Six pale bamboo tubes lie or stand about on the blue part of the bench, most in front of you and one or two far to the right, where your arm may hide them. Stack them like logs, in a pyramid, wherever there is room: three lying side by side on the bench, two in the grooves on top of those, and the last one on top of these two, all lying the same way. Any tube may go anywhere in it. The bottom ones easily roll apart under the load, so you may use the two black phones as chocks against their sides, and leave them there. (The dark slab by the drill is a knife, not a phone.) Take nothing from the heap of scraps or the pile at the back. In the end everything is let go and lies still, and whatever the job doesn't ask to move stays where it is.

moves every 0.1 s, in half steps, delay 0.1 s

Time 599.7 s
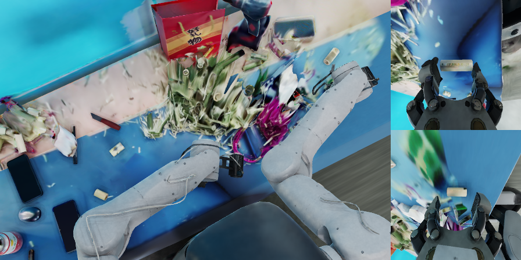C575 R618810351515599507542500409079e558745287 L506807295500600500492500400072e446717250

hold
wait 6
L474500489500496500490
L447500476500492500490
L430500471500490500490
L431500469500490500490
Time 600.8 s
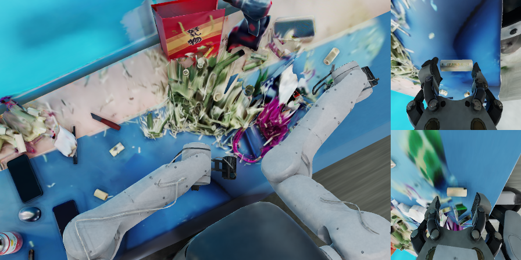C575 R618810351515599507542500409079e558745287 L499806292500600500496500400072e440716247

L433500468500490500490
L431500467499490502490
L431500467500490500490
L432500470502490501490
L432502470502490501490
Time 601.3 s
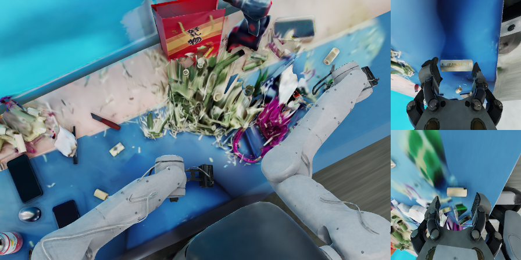C575 R618810351515599507542500409079e558745287 L482806284500600500505500400072e425714237

L433502468500490500490
L431500467500490500490
L431500467499490502490
L433500468499490502490
L433500468500490500490e465498441
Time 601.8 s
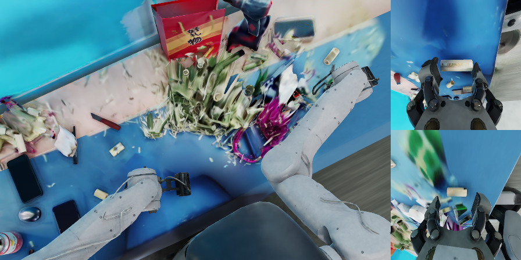C575 R618810351515599507542500409079e558745287 L466806276500600500514500401072e414711225

L433500468500490500490e467500437
L434502466498490499490
L435502469500490500490
L432500470500490500490
L434500466500490500490
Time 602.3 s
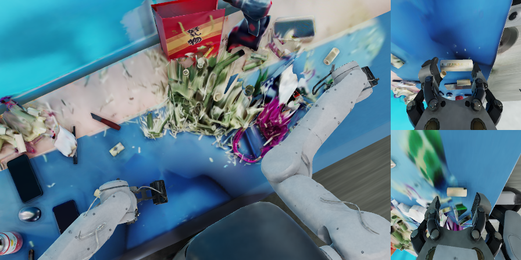C575 R618810351515599507542500409079e558745287 L449806269500600500522500402072e407709211

L433502468500488500490
L434502466500490500490
L434502466500490500490
L458502477498494499490
L465504480498494499490
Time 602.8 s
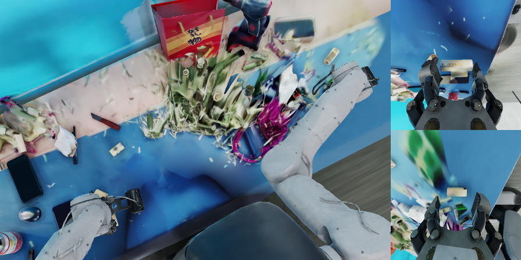C575 R618810351515599507542500409079e558745287 L433805262500600500530500405072e403705198

L464502482500494500490
L459502480499494502490
L473502486
L481510489500496500490
L483514490
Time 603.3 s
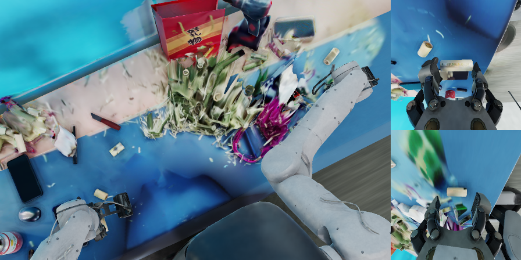C575 R618810351515599507542500409079e558745287 L426805258500600500534500406072e402703193

L483514488
L486512492
L488512492497498501490
L489512491
L491512491500498500490
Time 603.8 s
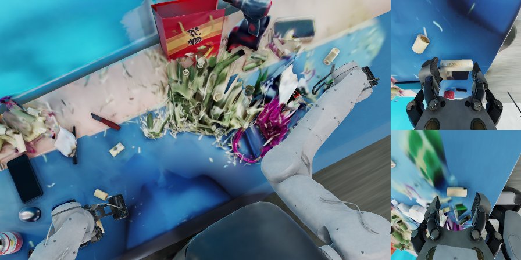C575 R618810351515599507542500409079e558745287 L422808257500600500536500407072e402704192

L494510493
L493508495
L499504497
L499504497
L501504498
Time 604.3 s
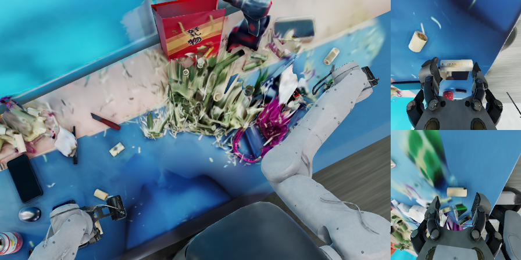C575 R618810351515599507542500409079e558745287 L421809256500600500536500407072e402704192

L501504498
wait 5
L503516499
L503534499
L504536495
L502530496
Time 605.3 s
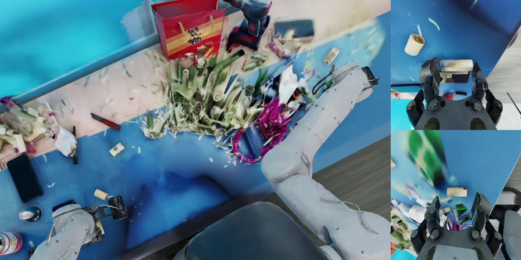C575 R618810351515599507542500409079e558745287 L421813256500600501536500407072e403705193

L501516498498500499514
L501506498498500499511
L500500500500500500508
hold
hold
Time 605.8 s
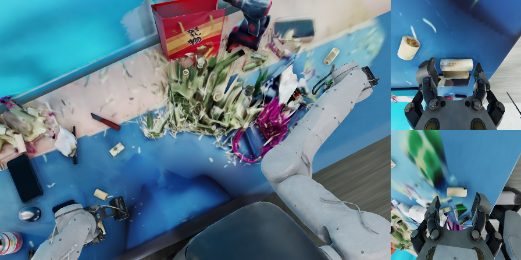C575 R618810351515599507542500409079e558745287 L421816256500600500536500407082e403706194

hold
L500474500
L500450500
L498434504
L498434505
L498458505
L498484505
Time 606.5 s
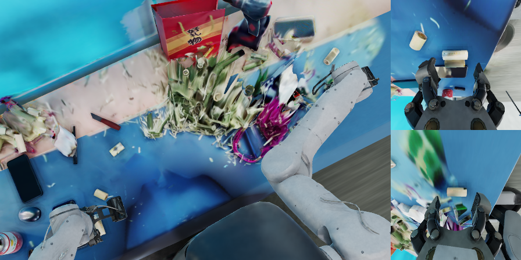C575 R618810351515599507542500409079e558745287 L422805255500600499536499407082e402702190

hold
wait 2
R502516501
R504534502500502500500
R503536499
R502526496
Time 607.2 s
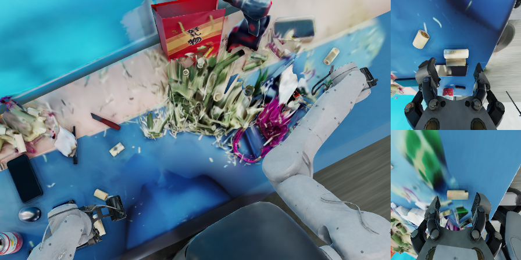C575 R619813352516599507542500409079e559746287 L422804256500600500536500407082e402702190

R501512498500500500461e513514490
R499506497500500500461e510512491
R503502499498500499473
R500500500500500500488
R500500500500500500488
